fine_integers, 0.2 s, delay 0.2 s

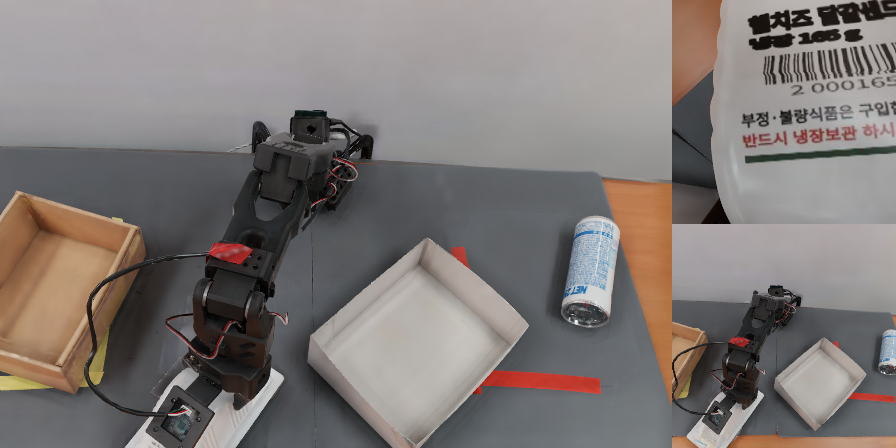R 272 -87 67, 15 -4 -99, -59 -81 -6, 53. Camera 492 -42 686, -55 9 -83, 3 100 9
27243,-8693,6661,-29636,9728,-2491,5316

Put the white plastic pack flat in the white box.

26571,-8398,9797,-29603,9684,-2907,3051
